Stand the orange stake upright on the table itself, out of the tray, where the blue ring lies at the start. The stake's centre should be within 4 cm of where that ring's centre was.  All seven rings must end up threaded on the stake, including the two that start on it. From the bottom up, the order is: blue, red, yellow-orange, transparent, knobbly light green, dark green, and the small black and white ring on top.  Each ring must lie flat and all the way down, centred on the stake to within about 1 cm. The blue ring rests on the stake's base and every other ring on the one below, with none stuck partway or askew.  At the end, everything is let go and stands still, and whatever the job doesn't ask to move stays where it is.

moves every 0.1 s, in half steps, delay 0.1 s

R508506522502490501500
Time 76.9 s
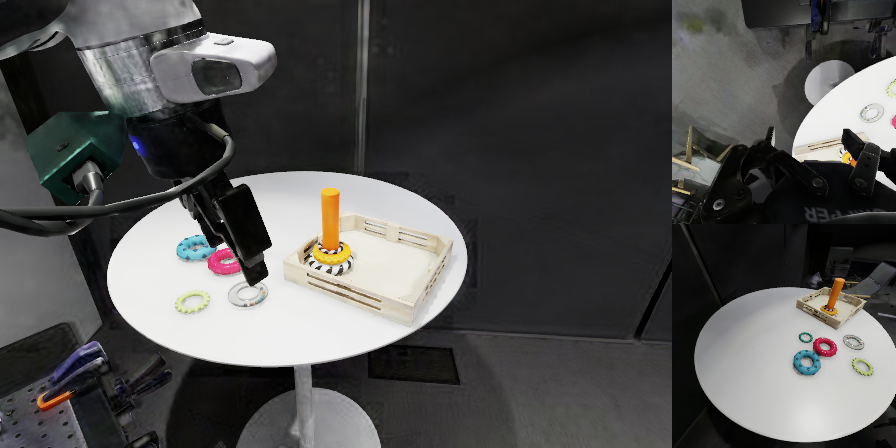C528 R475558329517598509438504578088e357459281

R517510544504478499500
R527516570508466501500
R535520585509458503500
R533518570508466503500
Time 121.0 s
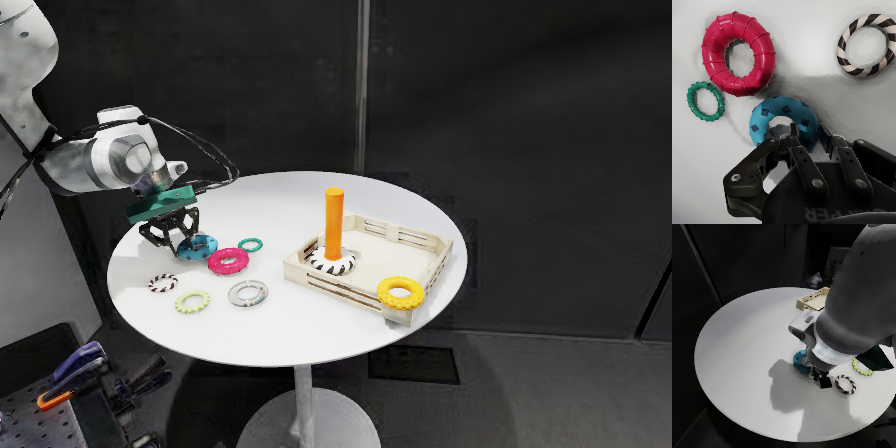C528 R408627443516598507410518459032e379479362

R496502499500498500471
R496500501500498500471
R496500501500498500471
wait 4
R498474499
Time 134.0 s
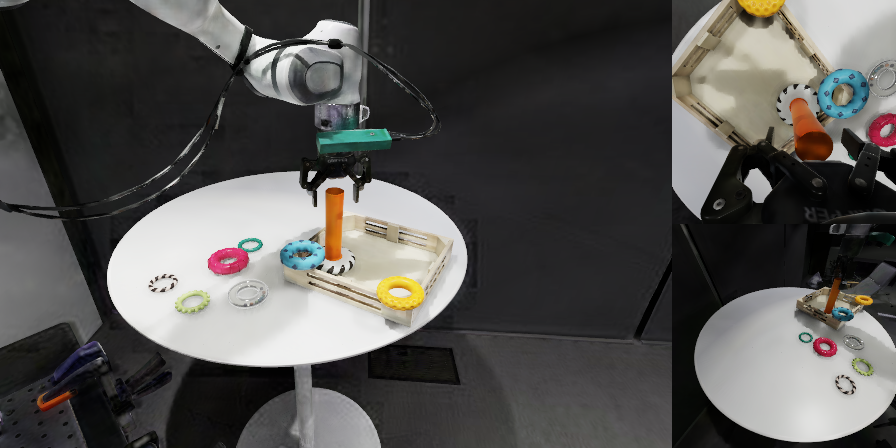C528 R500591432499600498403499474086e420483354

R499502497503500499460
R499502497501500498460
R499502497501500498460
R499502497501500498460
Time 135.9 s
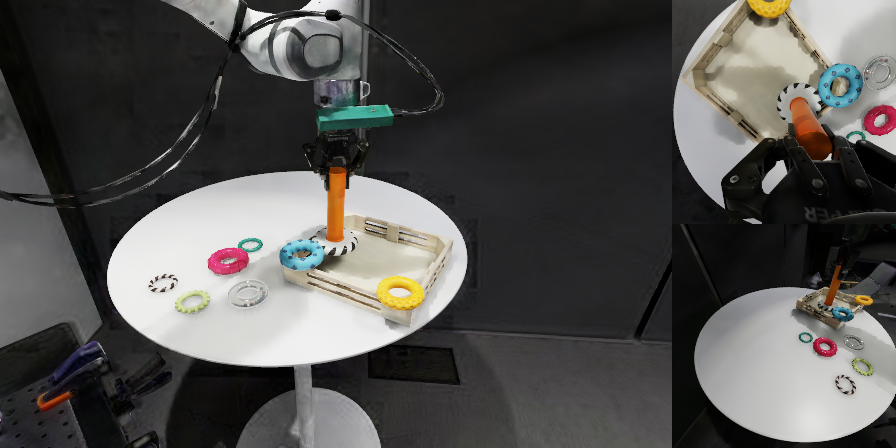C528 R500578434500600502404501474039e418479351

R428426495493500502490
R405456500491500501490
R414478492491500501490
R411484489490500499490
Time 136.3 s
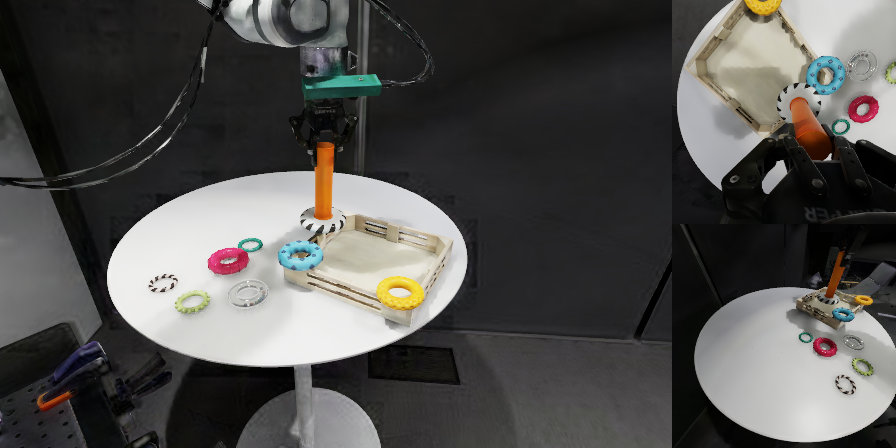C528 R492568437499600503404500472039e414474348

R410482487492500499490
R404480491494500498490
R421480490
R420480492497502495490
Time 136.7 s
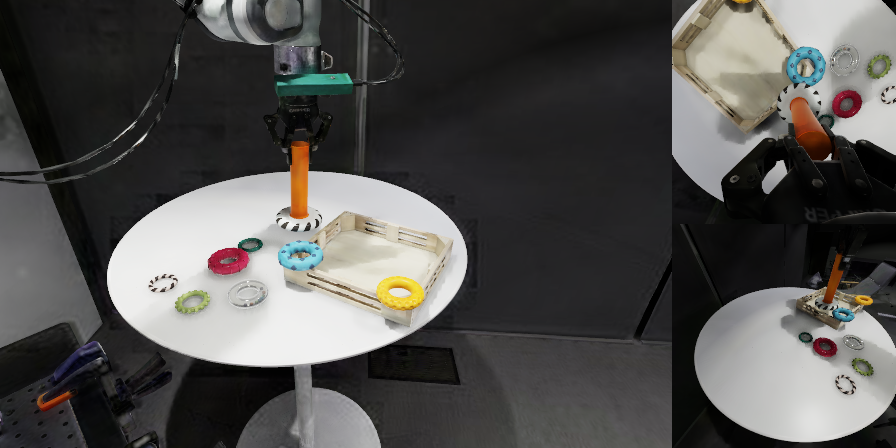C528 R481568439498600501405498470039e409471347

R418482492497502495490
R410484493497500495490
R425484492497500495490
R424484494497502495490
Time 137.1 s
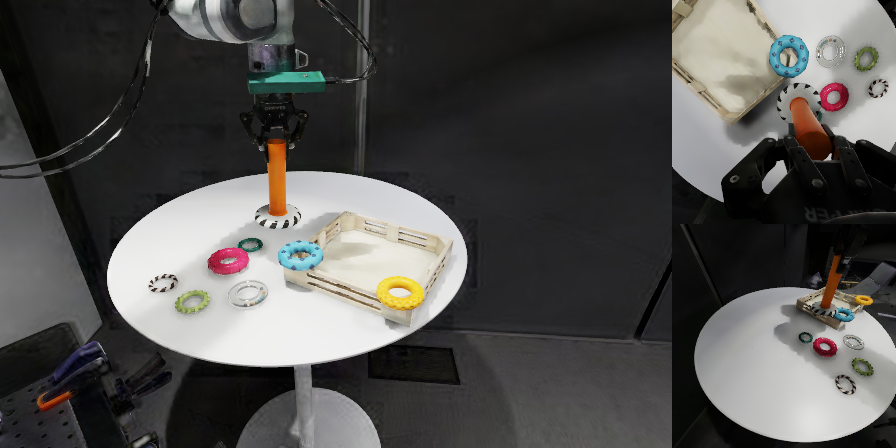C528 R469567441498600501405498469039e405468345

R422484493497502495490
R415484497497502495490
R430484494497502495490
R428484495497502495490
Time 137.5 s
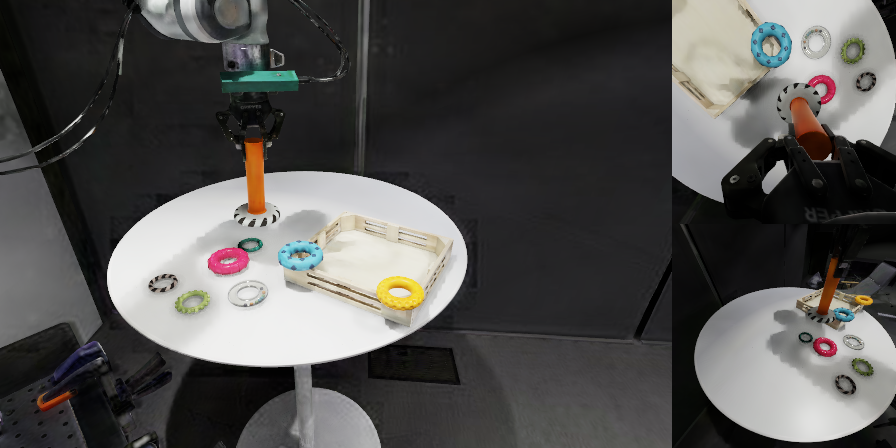C528 R456567443497600501405498468039e401465343

R425484496497500495490
R417486497497500495490
R432486496498502493490
R430488495498502493490
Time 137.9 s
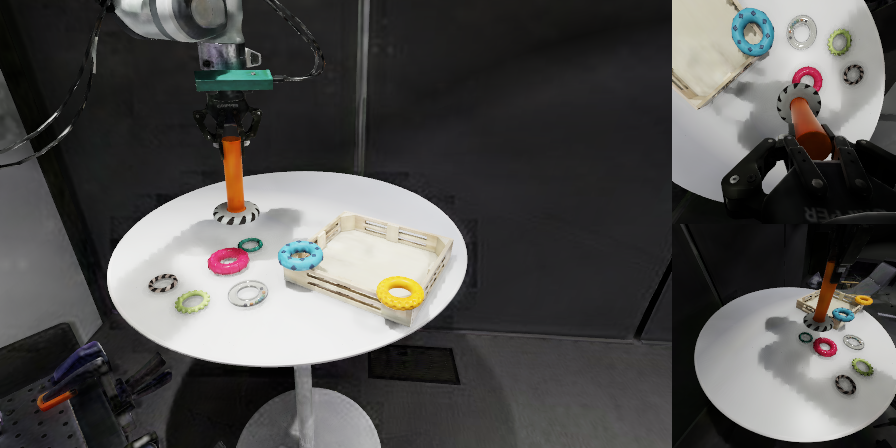C528 R443567445497600500406497466039e397464341

R427488497498502493490
R420490499498500493490
R435488497
R434492497
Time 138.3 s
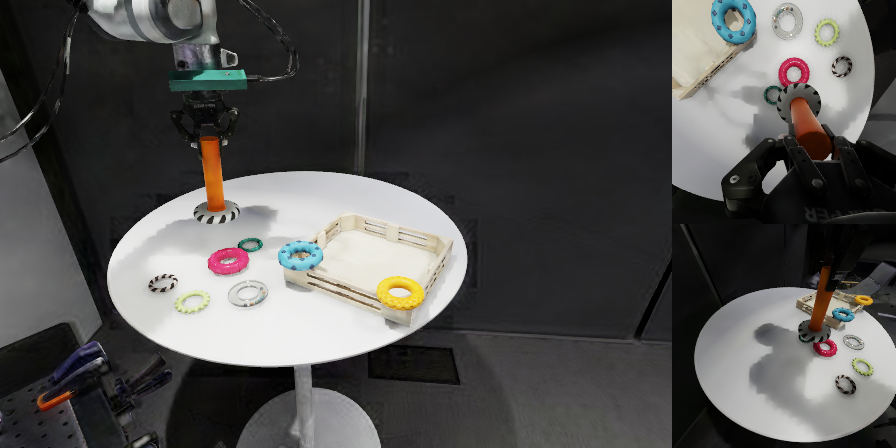C528 R432568447498600500406498465039e394463340

R431496498499502496490
R424500500499500496490
R439498499
R453522497500502494490
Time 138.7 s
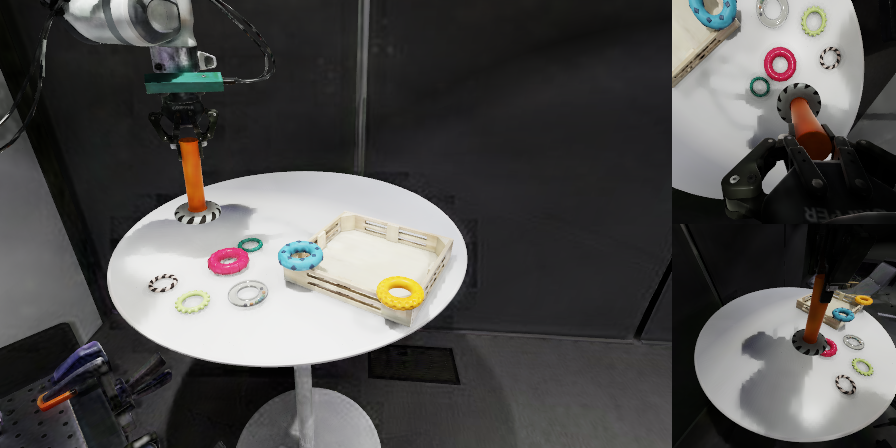C528 R418569449497600500407497463039e391462340

R466544495500502494490
R475556494498502493490
R487568494498502493490
R499568497498502493490
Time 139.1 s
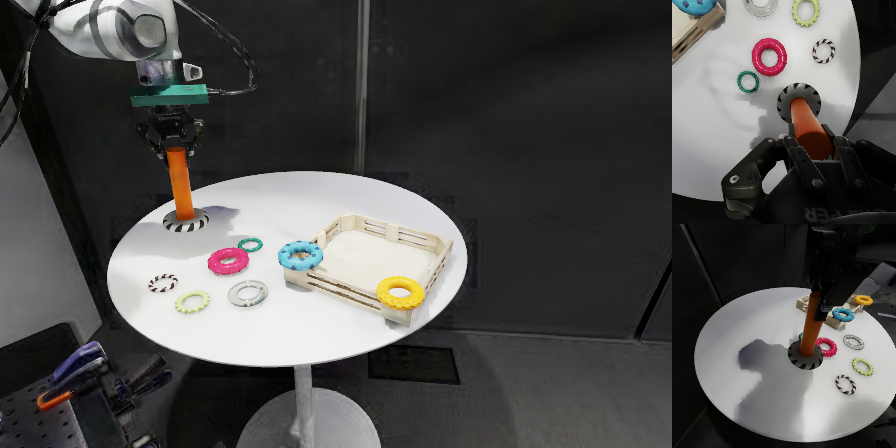C528 R411576449497600500407498462039e390463341

R507560498497502495490
R509538499497502495490
R508528501
R508522501
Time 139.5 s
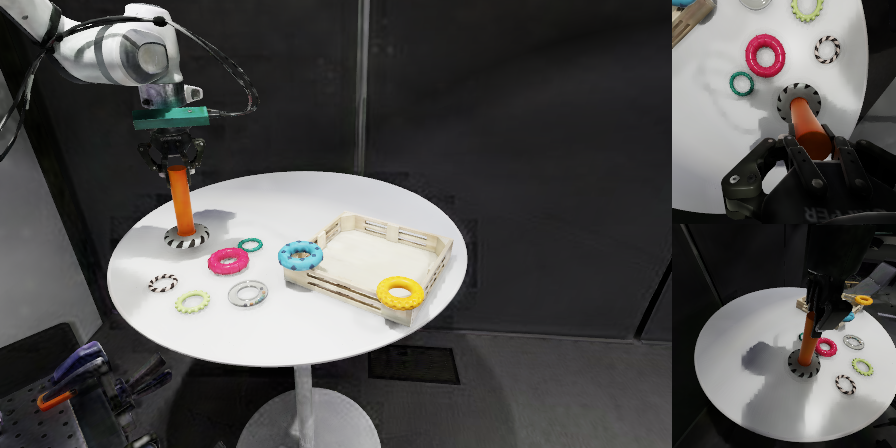C528 R411586449498600499407498462039e391465345

R508520501
R507518498
R507512498
R507512498
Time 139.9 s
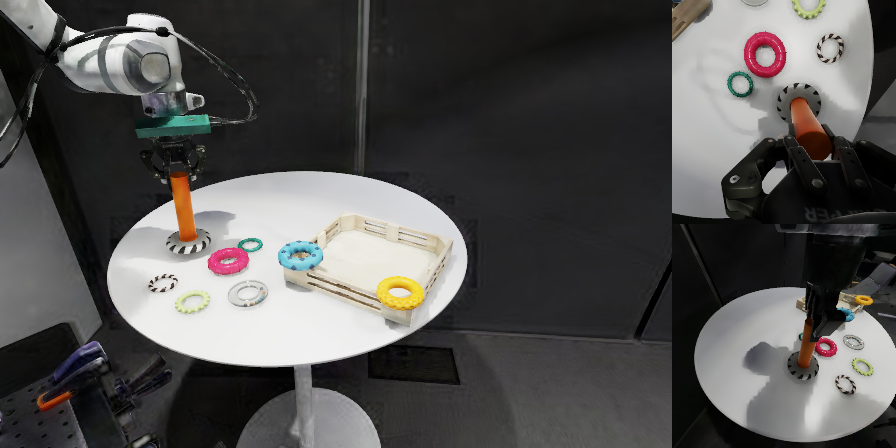C528 R411590449498600499407498462039e391466347

R507510498
R507512498
R507514498
R506510500
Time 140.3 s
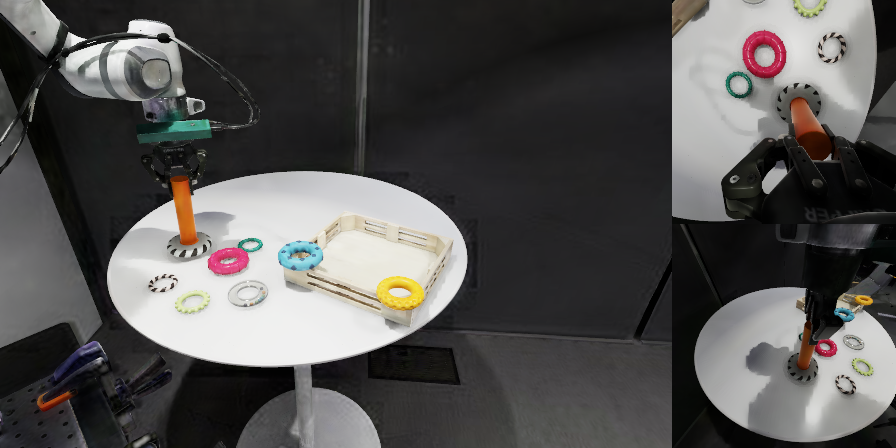C528 R411592449498600499407498462039e391467348

R506504500
R507502498
R507502498
R507502498
R507502498
R507502498
R507502498
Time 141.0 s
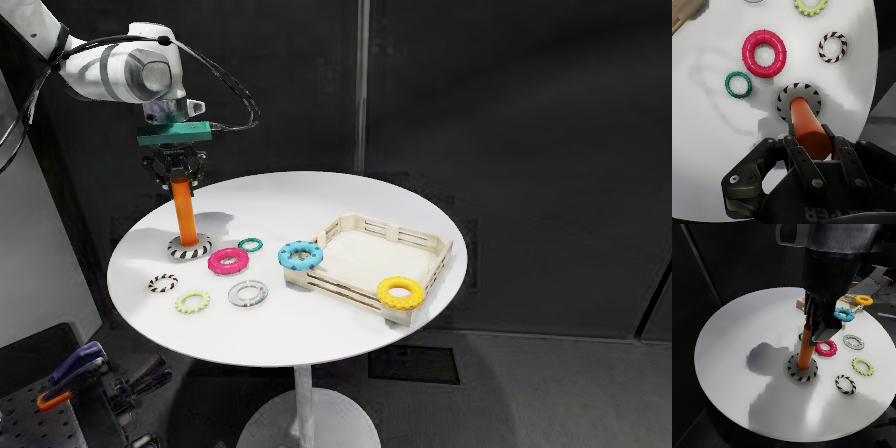C528 R411593449498600500407498462039e391467348

R504502499
R504502499
hold
hold
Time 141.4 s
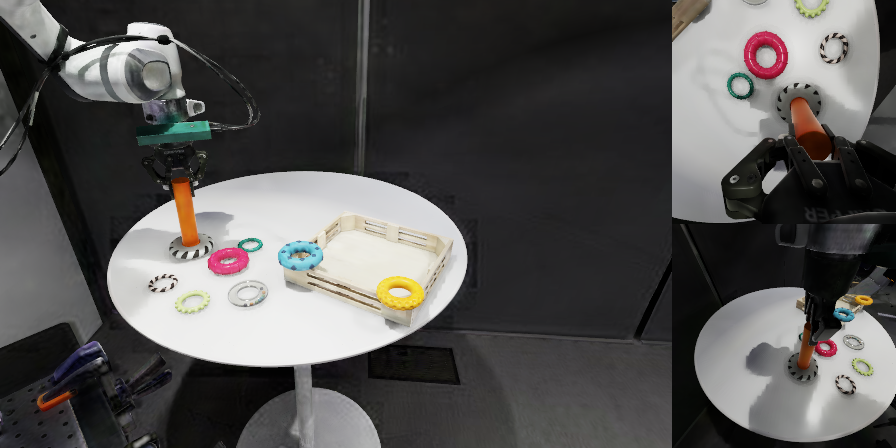C528 R411593449500600499407499463039e391467348

R503500499500502500535
R503500499500502500535
R503500499500500500535
R503500499500500500527
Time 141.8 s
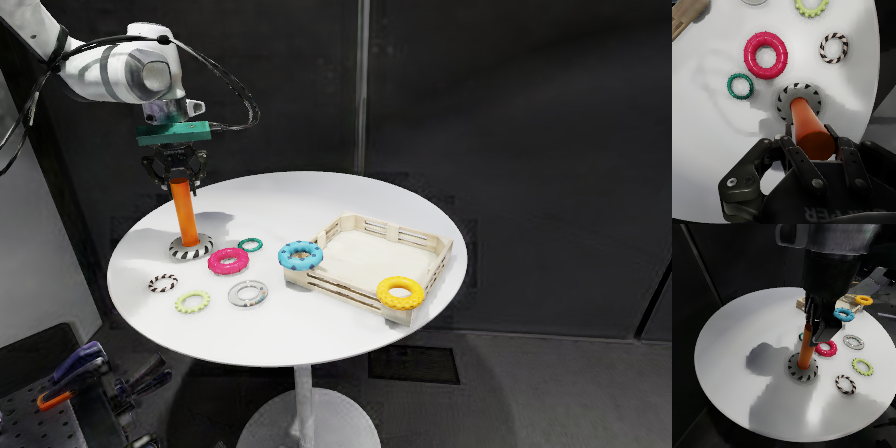C528 R411593449500600499407499463051e391467348

R503462499500500500518
R502426501500500500509
R509410480502500488479
R513404454503500478479
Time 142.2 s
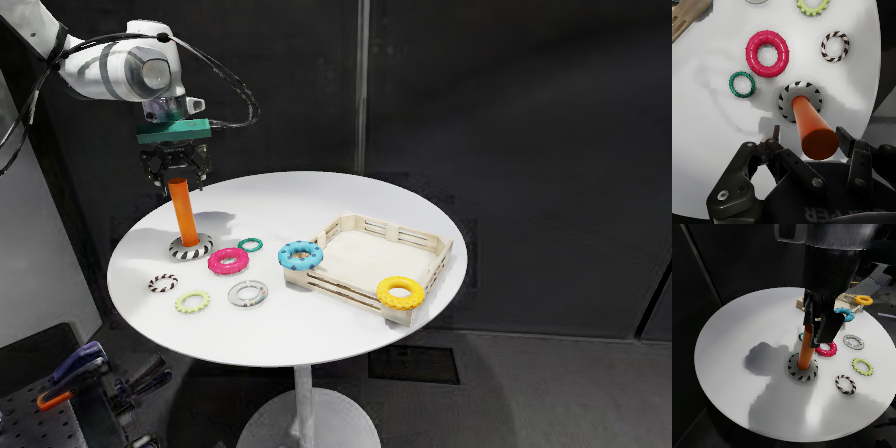C528 R412590450501600501407501463074e391466347

R518432420503500465479
R517462394504500457487
R509482410504500470500
R510494408506498468500
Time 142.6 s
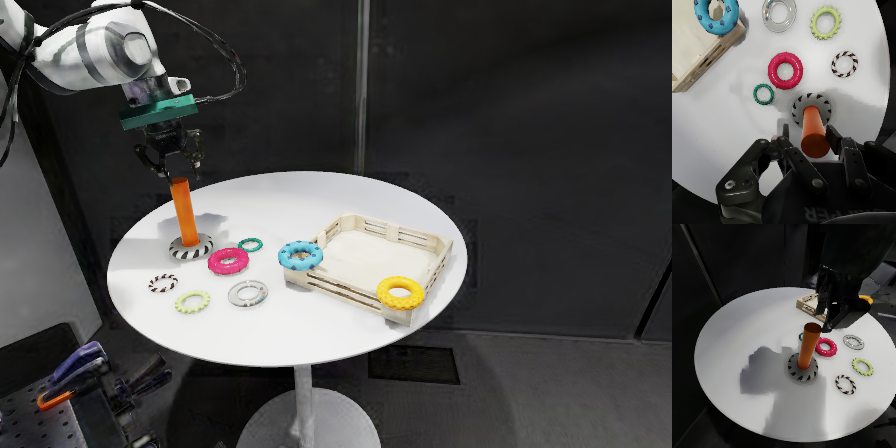C528 R416582443519598502409519462053e388461338

R519494407510498463500
R517492425508500471500
R516494421508500469500
R525494420510500465500
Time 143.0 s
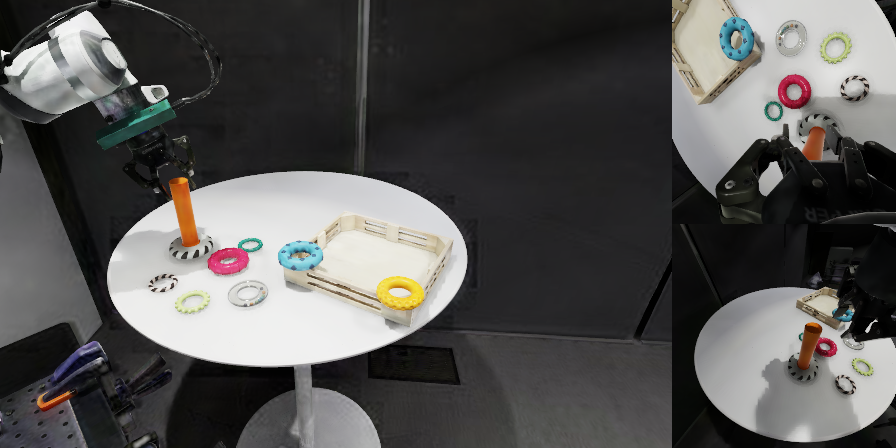C528 R418584434535594505414534462053e386458332

R538500418513498456500
R545508416513498454500
R555514424517498457500
R565518433520500460500
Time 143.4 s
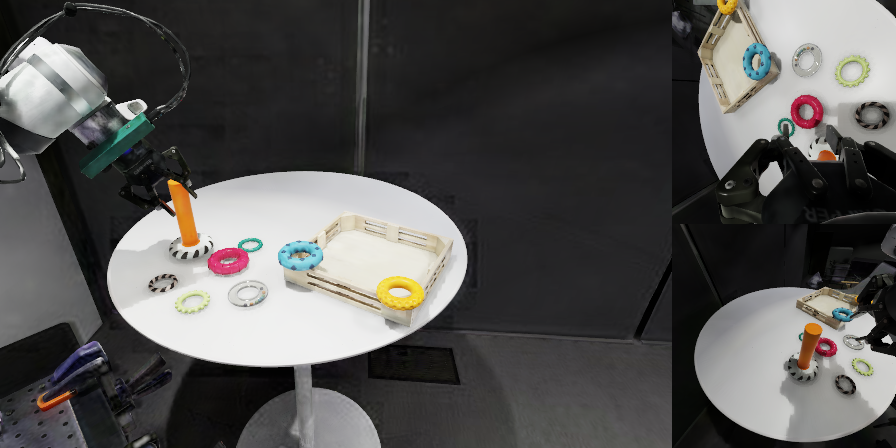C528 R424587422557582512426556462053e386456327

R562512447517502468500
R571514458518504470500
R580520470518504470500
R589528475521504469500
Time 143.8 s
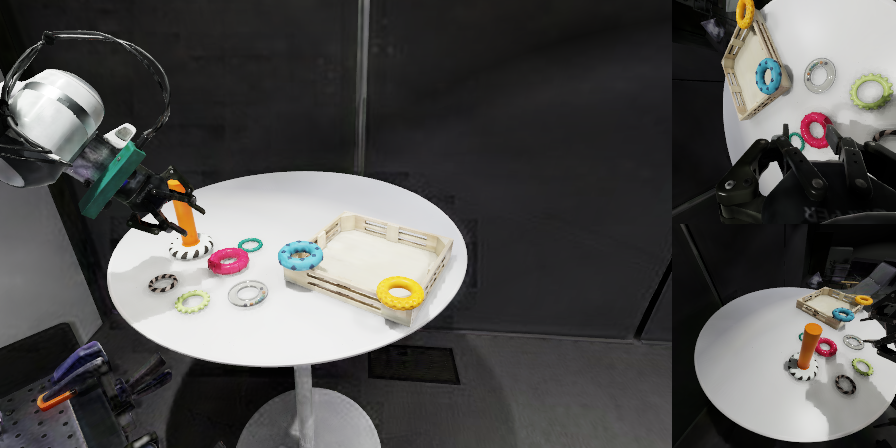C528 R431592414568570520437570467053e386456328

R596536479521504469500
R597540486521502469500
R600542491522502467500
R579528497515502473500
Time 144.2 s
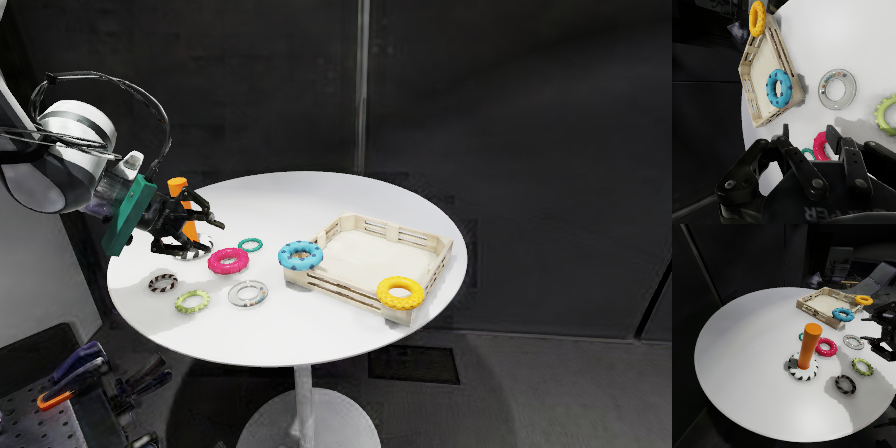C528 R443599410577558528448581474053e388459335

R577528503517502474500
R577522511518502472500
R580520512520502473500
R570518511515502475500
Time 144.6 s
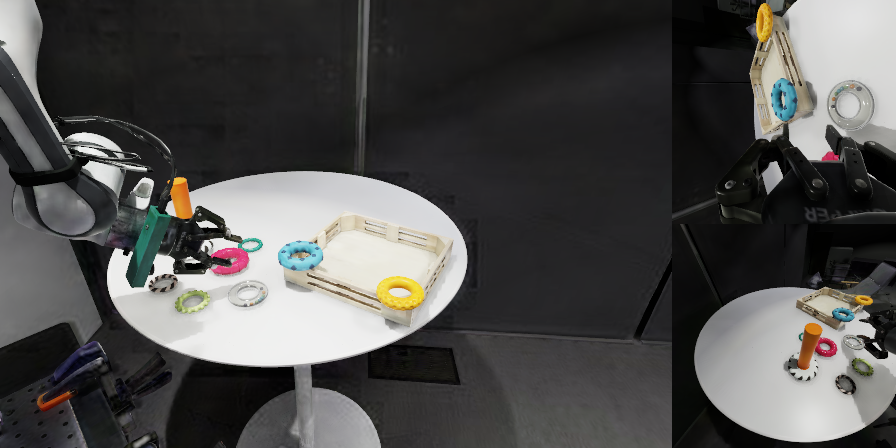C528 R452605408582547532457588481053e390465345

R564514515510502482500
R557508519506502487500
R554500520505504491500
R551494519505504491500
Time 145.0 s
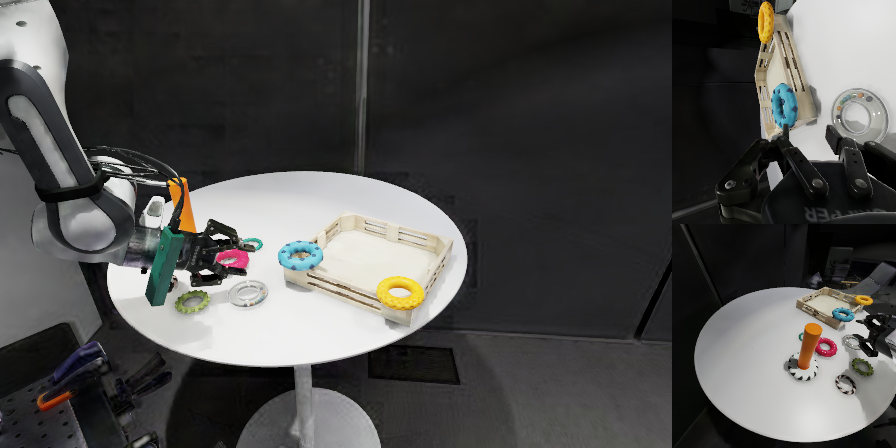C528 R458610409584541534462591484053e391470352

R545492517503504492500
R542492514503502492500
R540492513503502492500
R540494511502502494500
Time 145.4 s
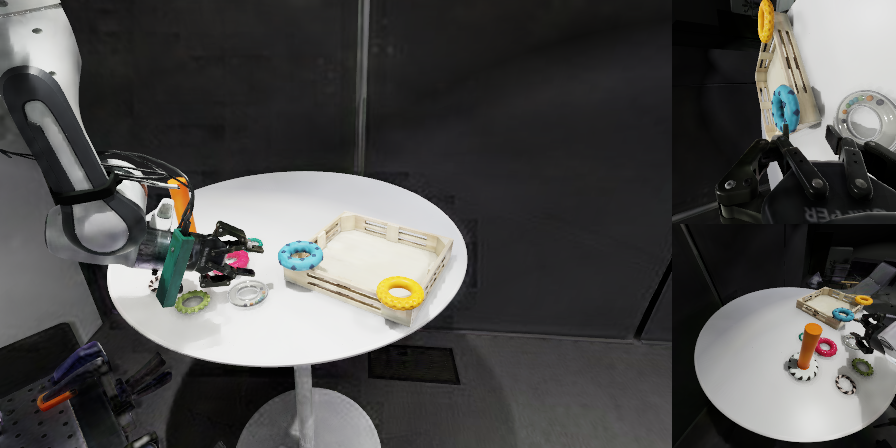C528 R461611410585540534463592485053e393472354

R538492513502502494500
R532490511502502494500
R527488509502504494500
R525488508502504494500
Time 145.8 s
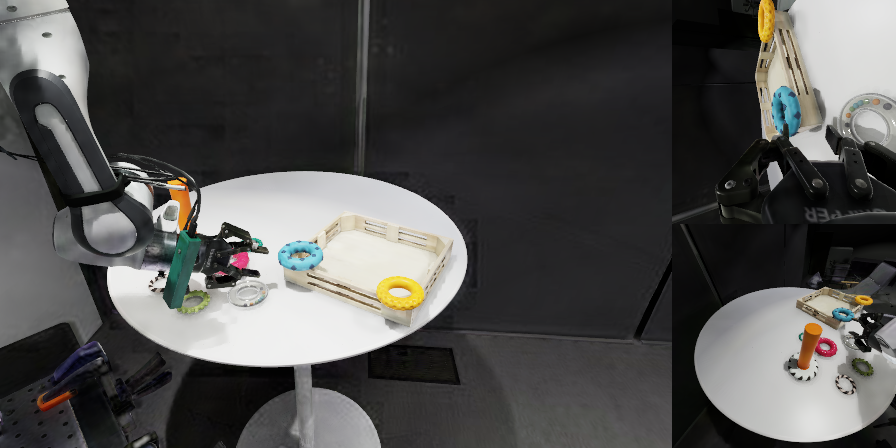C528 R463612411585540535463592485053e394473355

R523486508502504494500
R523486508502504494500
R521484507502504494500
R521484507502504494500
R521484505502504494500
R521484505502504494500
R521484505502504494500
R521484505502504494500
R521484505502504494500
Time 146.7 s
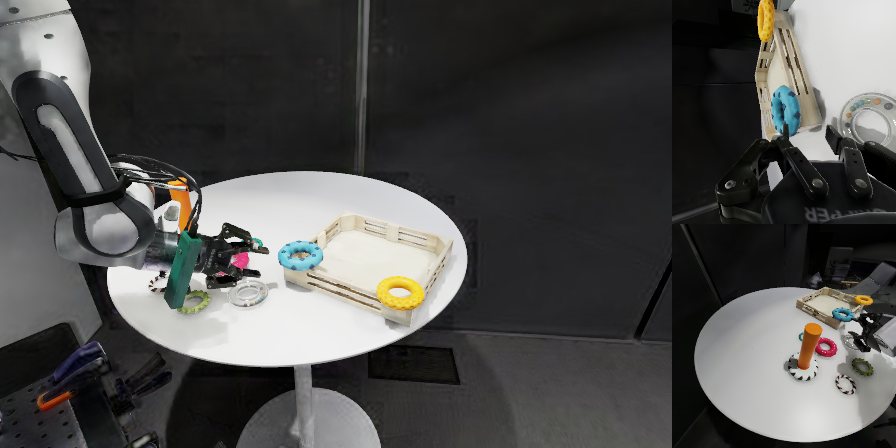C528 R464612411585540534463592485053e394473356

R520486504
R514488503
R508494501
R504496499
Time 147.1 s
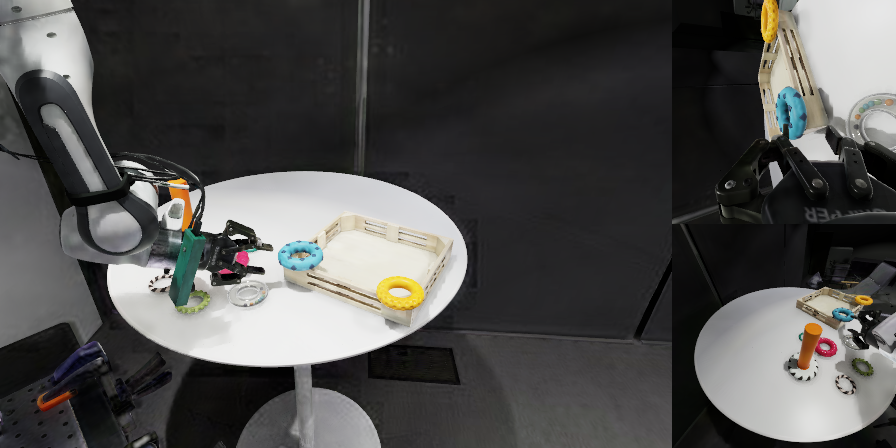C528 R466611412586538534464592486053e394473356

R503496499
R503496499
R503496499
R503496499
R503496499
R503498499
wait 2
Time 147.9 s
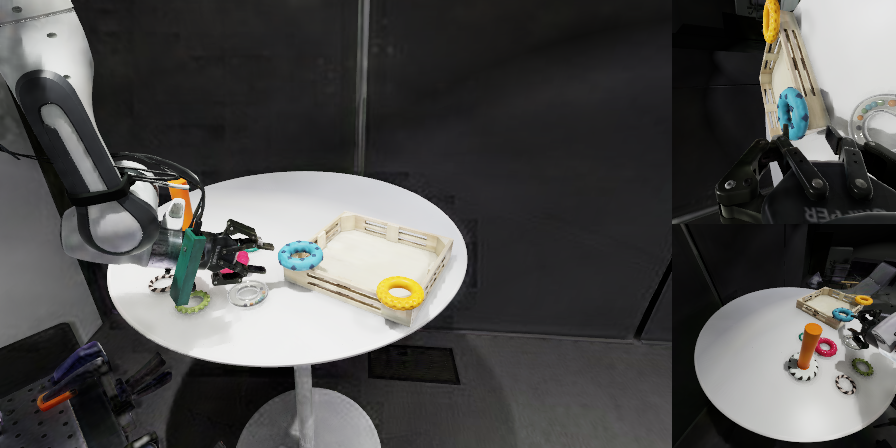C528 R466611412586538534465593487053e394474356

hold
hold
hold
hold
hold
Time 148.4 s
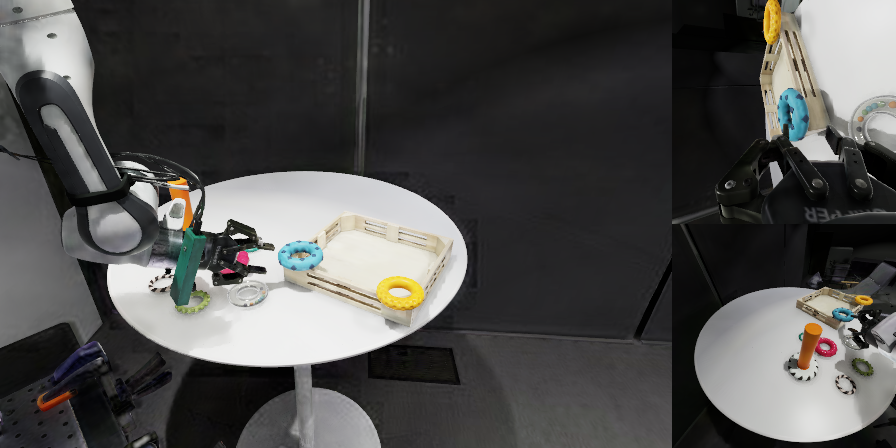C528 R466610412587537533465593486053e395474356

R511504506
R521508511
R529510514
R530512512
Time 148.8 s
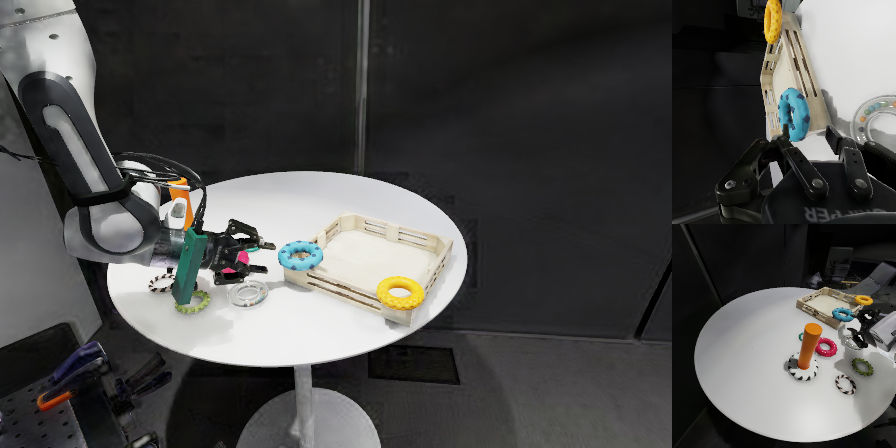C528 R468611412587537533466593486053e395474356

R528510511
R524508510
R521506511
R520506511501494504500
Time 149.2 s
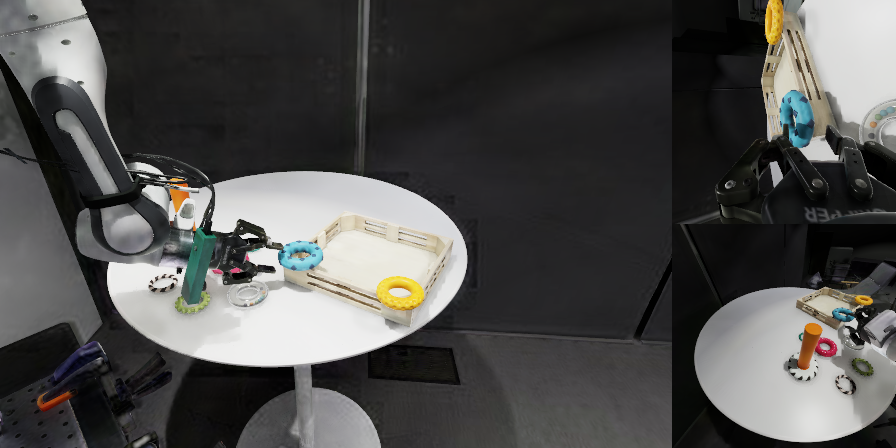C528 R471611413588536532466593487053e396476358

R518506510501494504500
R518508508501494504500
R515508507500496506500
R510510508500496506500
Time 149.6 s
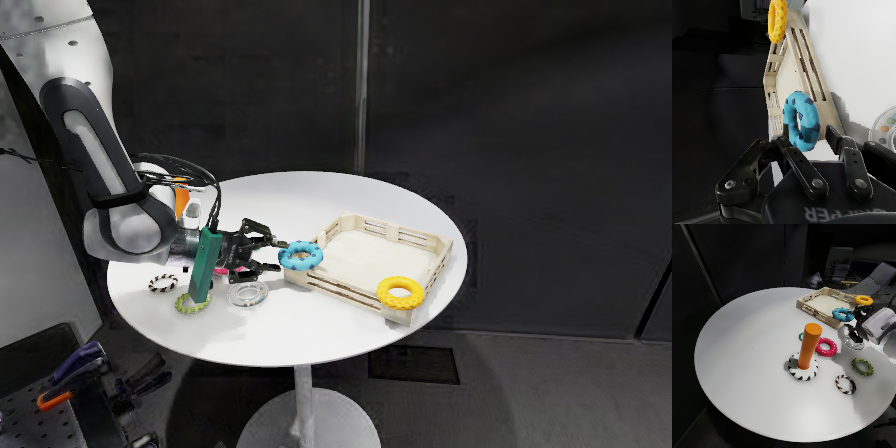C528 R474611414588535532467594487053e397476358

R506510506500496506500
R503510505500496506500
R501510503498496506500
R501508503498496506500
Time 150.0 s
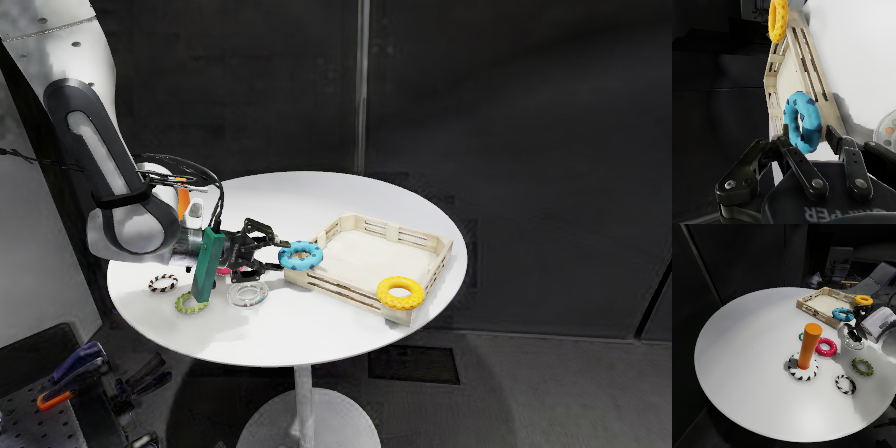C528 R475611415588535532468594487053e398477358

R501508503500496506500
R501508503500496506500
R501508503500496506500
R501508503500496506500
R501508503500496506500
R501506503500496506500
R501504503
hold
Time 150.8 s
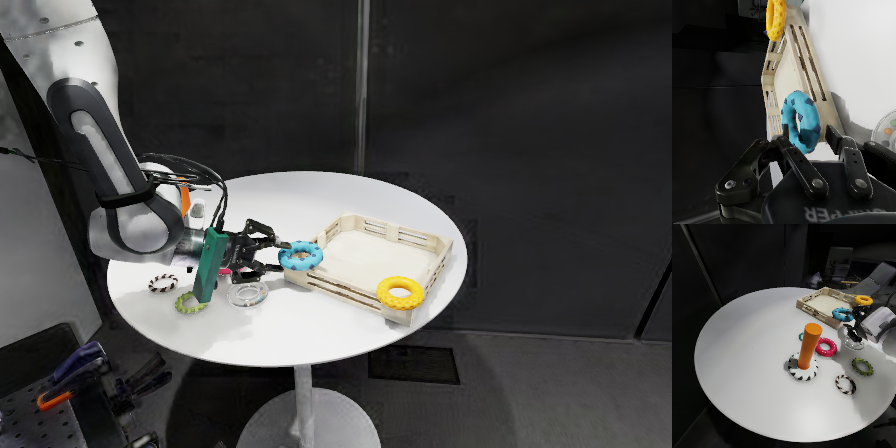C528 R475612415587536533466593486053e398477358

hold
hold
hold
hold
